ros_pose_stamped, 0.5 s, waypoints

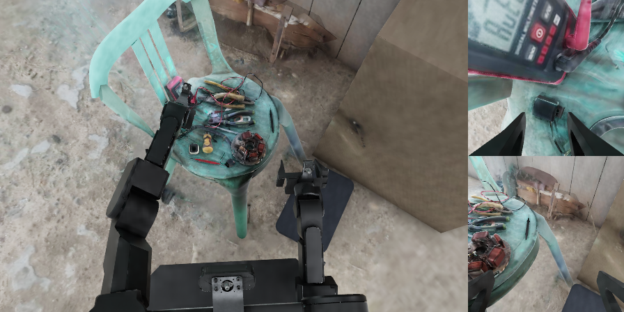R 436 -231 120, 93 -1 -36, -1 -100 -1, 100. L 655 139 34, 39 5 -92, -31 -93 -18, 40. Camera 63 -8 1180, 36 -2 -93, -5 -100 1
right_pose: {position: {x: 0.4360, y: -0.2307, z: 0.1203}, orientation: {x: -0.825, y: 0.008, z: -0.566, w: 0.002}}
right_gripper: {position: 0.0995}
left_pose: {position: {x: 0.6549, y: 0.1392, z: 0.0342}, orientation: {x: -0.965, y: 0.171, z: -0.190, w: 0.058}}
left_gripper: {position: 0.0399}

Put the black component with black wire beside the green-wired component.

right_pose: {position: {x: 0.4360, y: -0.2294, z: 0.1225}, orientation: {x: -0.825, y: 0.008, z: -0.566, w: 0.002}}
right_gripper: {position: 0.0993}
left_pose: {position: {x: 0.6609, y: 0.1421, z: 0.0178}, orientation: {x: -0.966, y: 0.170, z: -0.187, w: 0.060}}
left_gripper: {position: 0.0404}
